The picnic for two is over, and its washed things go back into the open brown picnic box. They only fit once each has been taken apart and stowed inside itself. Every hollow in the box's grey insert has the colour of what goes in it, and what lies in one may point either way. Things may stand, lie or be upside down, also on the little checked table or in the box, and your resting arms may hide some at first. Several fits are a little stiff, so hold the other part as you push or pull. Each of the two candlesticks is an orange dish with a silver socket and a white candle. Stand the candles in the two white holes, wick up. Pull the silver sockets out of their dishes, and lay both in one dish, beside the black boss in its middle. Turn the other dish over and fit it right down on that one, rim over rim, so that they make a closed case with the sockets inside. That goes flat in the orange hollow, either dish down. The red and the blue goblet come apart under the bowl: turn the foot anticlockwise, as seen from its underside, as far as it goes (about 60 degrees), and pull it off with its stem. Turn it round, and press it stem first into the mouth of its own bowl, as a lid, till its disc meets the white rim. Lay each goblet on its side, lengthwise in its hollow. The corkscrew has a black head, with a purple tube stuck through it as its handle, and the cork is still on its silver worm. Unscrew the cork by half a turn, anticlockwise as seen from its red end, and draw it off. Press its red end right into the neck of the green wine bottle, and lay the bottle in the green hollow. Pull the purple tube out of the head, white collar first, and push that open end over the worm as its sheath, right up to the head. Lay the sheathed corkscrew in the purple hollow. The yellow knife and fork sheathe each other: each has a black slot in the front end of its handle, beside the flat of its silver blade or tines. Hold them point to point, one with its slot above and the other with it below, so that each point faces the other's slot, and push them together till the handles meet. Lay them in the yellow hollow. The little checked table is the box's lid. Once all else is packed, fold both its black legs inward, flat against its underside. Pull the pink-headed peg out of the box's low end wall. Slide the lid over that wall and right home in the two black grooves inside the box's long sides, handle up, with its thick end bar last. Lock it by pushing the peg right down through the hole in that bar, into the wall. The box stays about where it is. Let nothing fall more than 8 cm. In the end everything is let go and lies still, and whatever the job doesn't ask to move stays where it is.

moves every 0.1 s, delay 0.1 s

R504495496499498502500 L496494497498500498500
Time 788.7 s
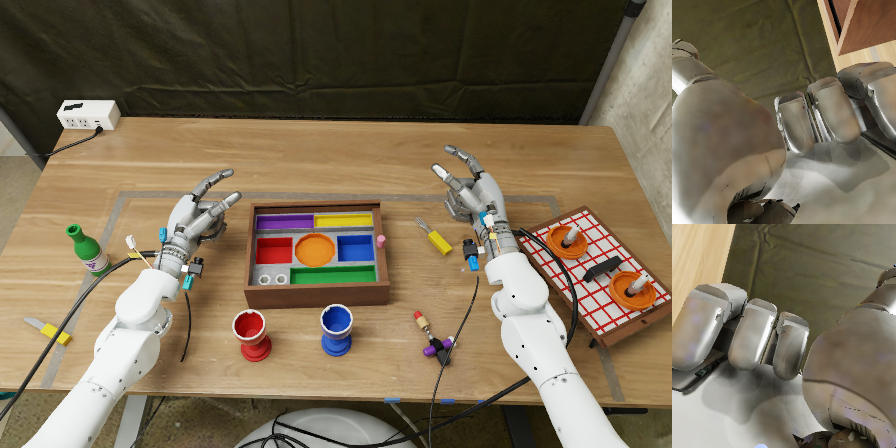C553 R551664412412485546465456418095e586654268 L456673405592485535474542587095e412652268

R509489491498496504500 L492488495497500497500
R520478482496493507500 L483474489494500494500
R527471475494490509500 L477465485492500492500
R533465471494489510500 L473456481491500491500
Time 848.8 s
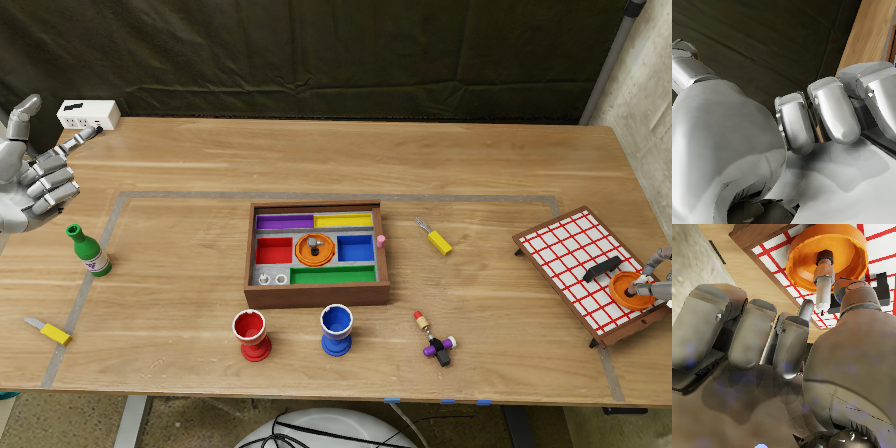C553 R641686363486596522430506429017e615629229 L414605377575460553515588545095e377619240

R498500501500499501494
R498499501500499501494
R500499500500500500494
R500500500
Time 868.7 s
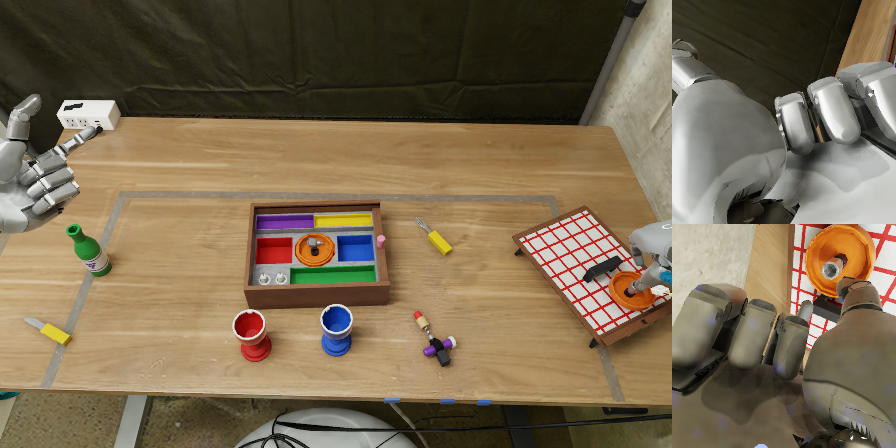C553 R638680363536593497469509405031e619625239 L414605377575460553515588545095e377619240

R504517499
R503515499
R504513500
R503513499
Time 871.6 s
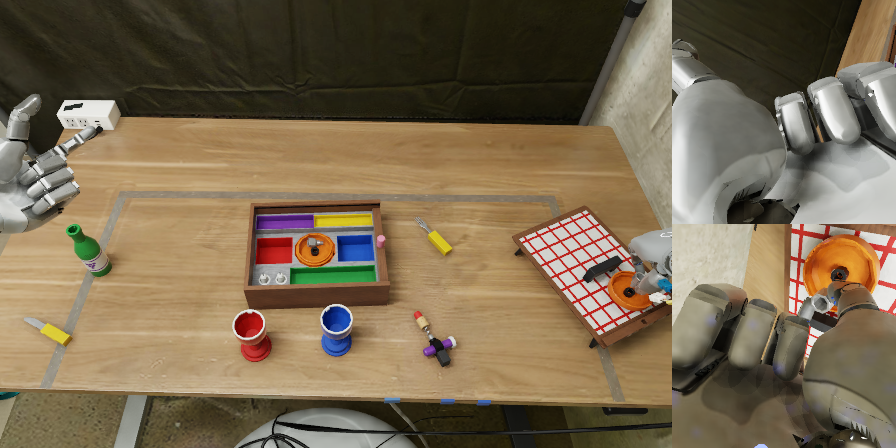C553 R640685363536593497468509406016e619626239 L414605377575460553515588545095e377619240

R469485507501496506490
R471487507501496505490
R471489508501497505490
R467491507500496506490
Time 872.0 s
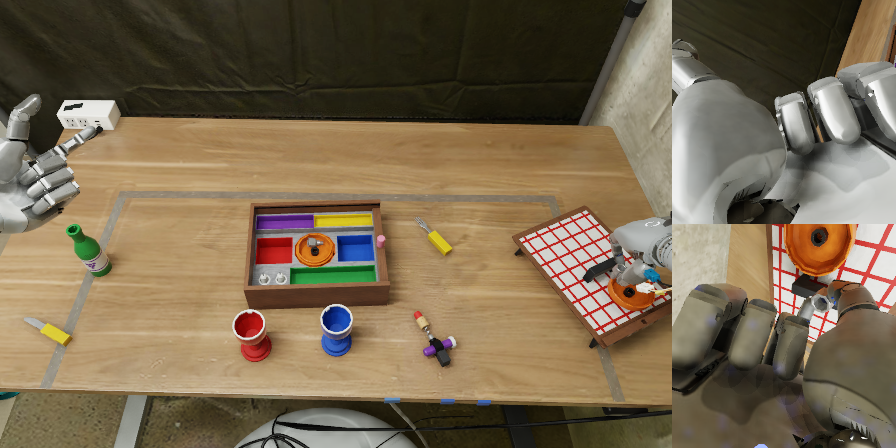C553 R628680365528596499473507404016e619625240 L414605377575460553515588545095e377619240

R463490508500496507490
R477492506501497504490
R477493507501497504490
R470494507500497506490
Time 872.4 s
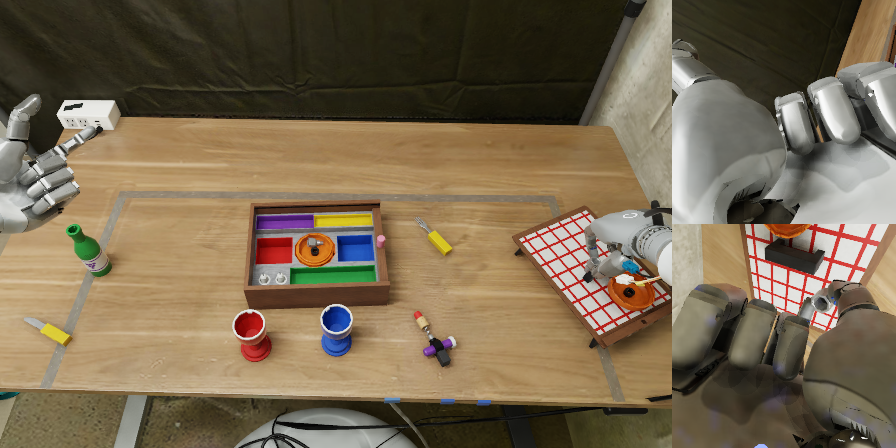C553 R617678367520598499476504403016e619626242 L414605377575460553515588545095e377619240

R462493508500496507490
R476493507501497504490
R476494506501497504490
R470495507500497505490
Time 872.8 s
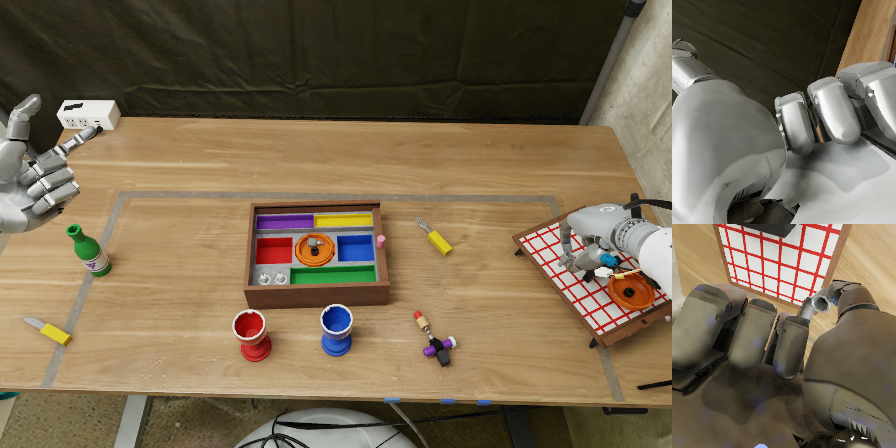C553 R605676369513599500480503402016e618627245 L414605377575460553515588545095e377619240

R462495508500496506490
R475495506501497504490
R476496506501497504490
R470497507500496506490
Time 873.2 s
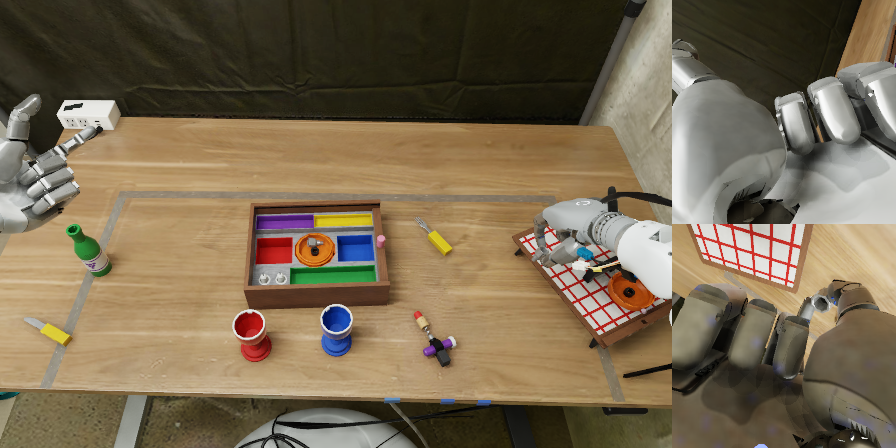C553 R595675371506600500484501401016e618628247 L414605377575460553515588545095e377619240

R462497508500495507490
R475496507501497505490
R475497506501498505490
R469498507501497506490
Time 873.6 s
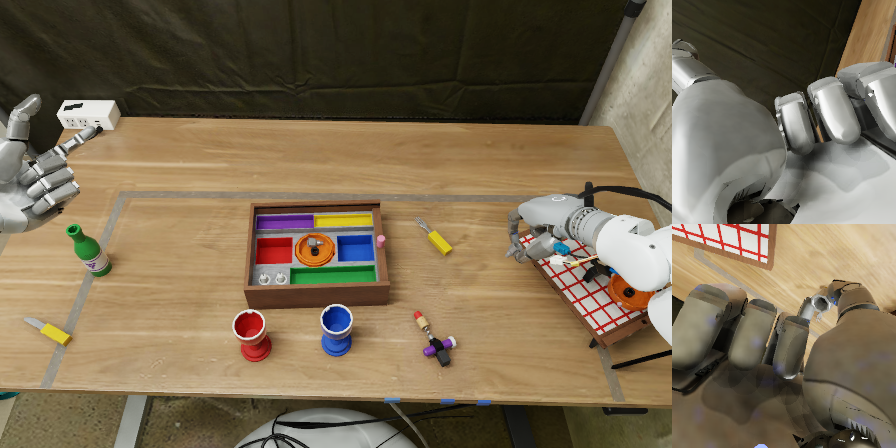C553 R582675373498600500489500401016e616630251 L414605377575460553515588545095e377619240

R461499508501496507490
R474498506501497505490
R474498506500497505490
R469499507500497506490
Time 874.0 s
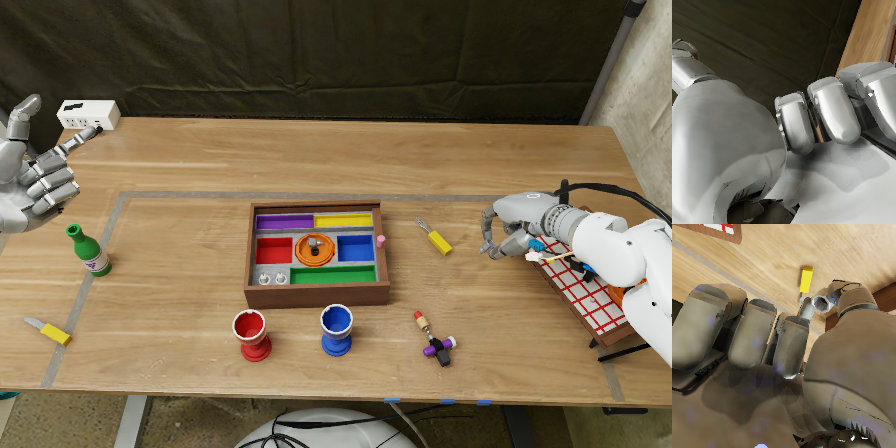C553 R571675375490600500493499400016e614633255 L414605377575460553515588545095e377619240

R463501508500496507490
R476500506501498505490
R476500507501497505490
R469501507500497506490e494505512
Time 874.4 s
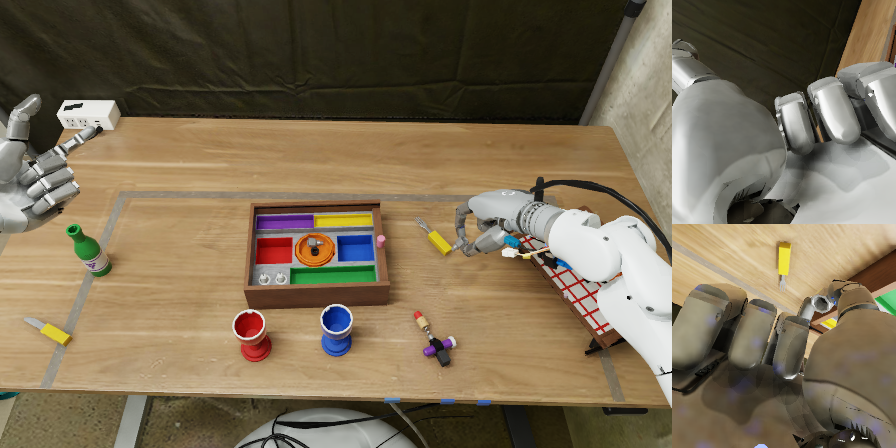C553 R559676377482598499497499400016e611636259 L414605377575460553515588545095e377619240

R462502508500496507490
R476501506501497505490
R476502506501497505490
R470504507500497506490
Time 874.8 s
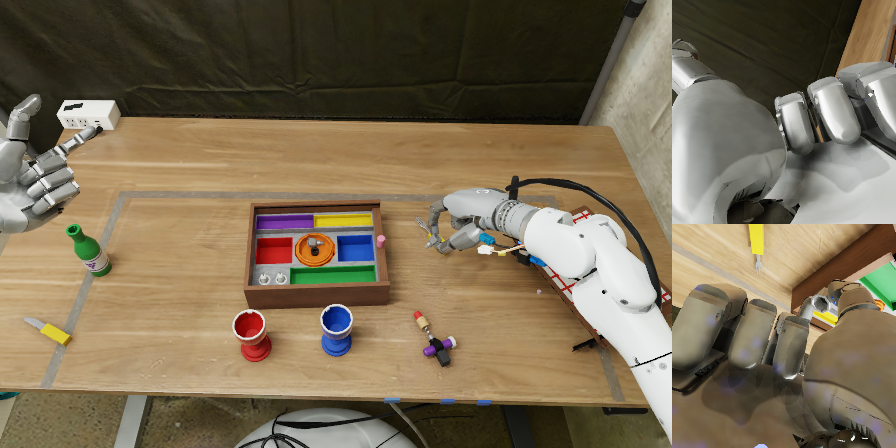C553 R548677379475597498502499400016e608639263 L414605377575460553515588545095e377619240

R462505507500496507490
R475502506500497505490
R476502506501497505490
R470504507501497506490
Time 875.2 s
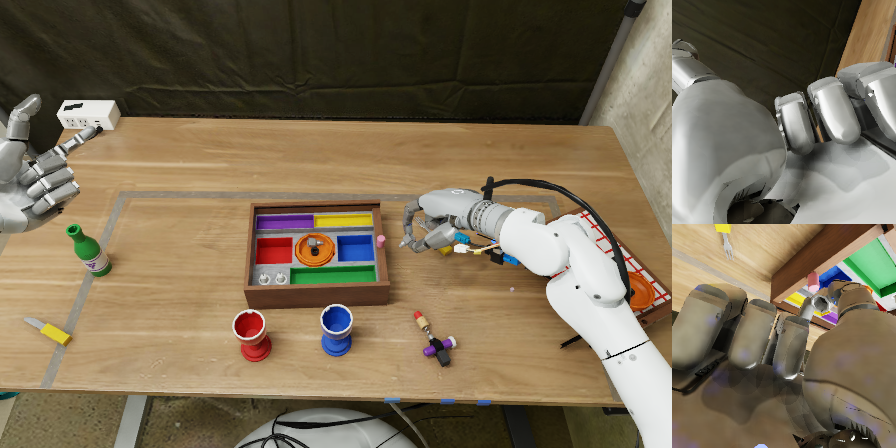C553 R537679381467594497506499400016e603642267 L414605377575460553515588545095e377619240

R462507507500496507490
R475504505500498504490
R477504506500498504490
R471506508500497506490
